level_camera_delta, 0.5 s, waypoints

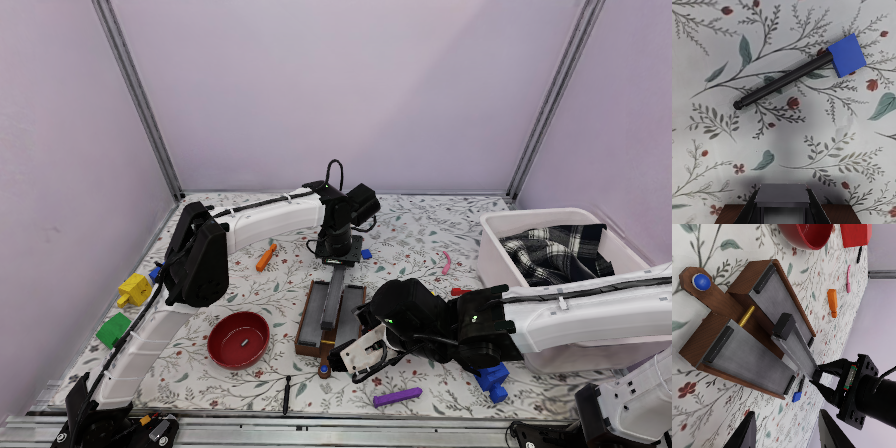R 46 516 337, -50 64 59, -42 -77 48, 42. L 7 580 541, 6 95 31, 99 -2 -16, 29. Camera 649, 0 64 77, 100 1 0

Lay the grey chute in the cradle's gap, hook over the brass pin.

R500500499499500500501 L502505497500501500471
